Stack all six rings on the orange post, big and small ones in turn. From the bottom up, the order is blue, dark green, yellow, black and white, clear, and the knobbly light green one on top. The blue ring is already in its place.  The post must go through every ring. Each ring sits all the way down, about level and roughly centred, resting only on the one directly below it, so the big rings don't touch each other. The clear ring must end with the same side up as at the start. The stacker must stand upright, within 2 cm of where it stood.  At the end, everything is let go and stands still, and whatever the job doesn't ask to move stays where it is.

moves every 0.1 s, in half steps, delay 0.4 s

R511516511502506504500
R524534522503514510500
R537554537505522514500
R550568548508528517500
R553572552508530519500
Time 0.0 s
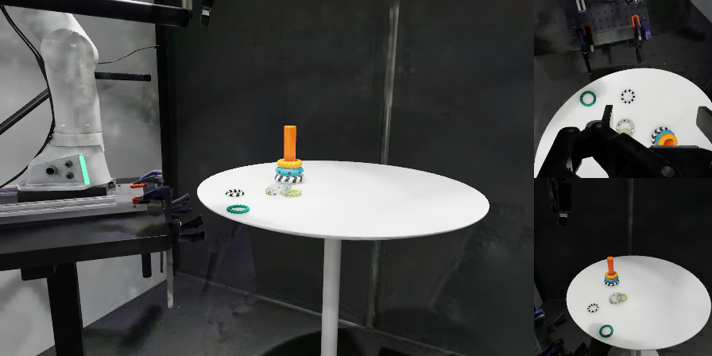C513 R460468532480596520490478597088e355407515

R555574551508532519500
R555572553508534519500
R555568553506534520500
R557566553506534520500
R559566553506534520500
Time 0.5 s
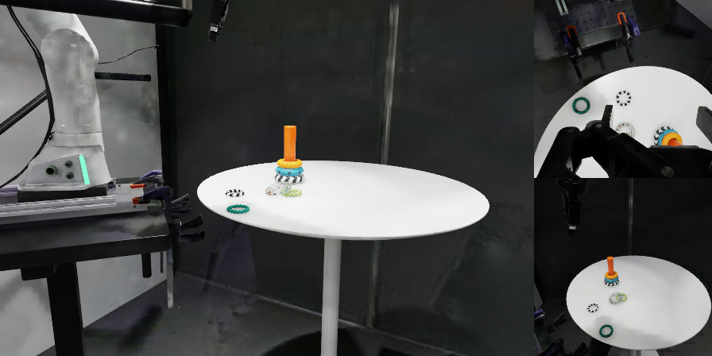C513 R465476537475594524502475597088e363405517

R561564553508534519500
R561564553508534519500
R563564553506534520500
R563564551506534520500
R563564553506534522500
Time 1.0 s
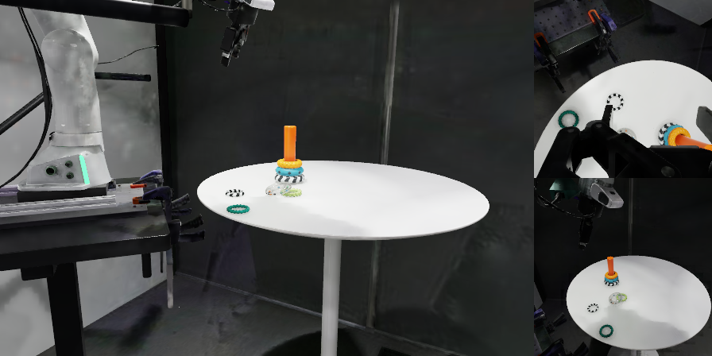C513 R474492547469588535525472593088e379403521

R565566552506534522500
R565566550506534522500
R565568550506534520500
R565568552506532520500
R565566552506532522500
